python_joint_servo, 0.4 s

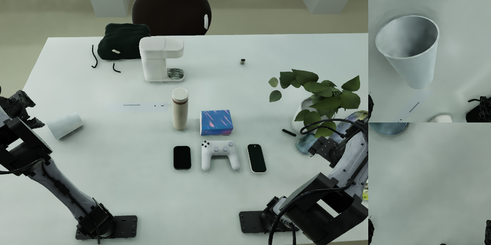R joints -50 70 64 -72 0 -1, 147 -459 158, 13 -17 -98, -76 -65 1, 94. L joints 45 128 129 -83 24 -75, 371 560 156, 37 -20 -91, 84 49 23, 93. Camera -118 35 826, 55 -3 -83, -4 -100 2
right.servo_j([-0.880, 1.228, 1.126, -1.256, 0.007, -0.026])
right.gripper.move(0.094)
left.servo_j([0.787, 2.239, 2.254, -1.444, 0.412, -1.309])
left.gripper.move(0.093)

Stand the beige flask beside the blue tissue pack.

right.servo_j([-0.880, 1.226, 1.128, -1.227, -0.007, -0.040])
left.servo_j([0.774, 2.336, 2.293, -1.486, 0.426, -1.397])
left.gripper.move(0.094)
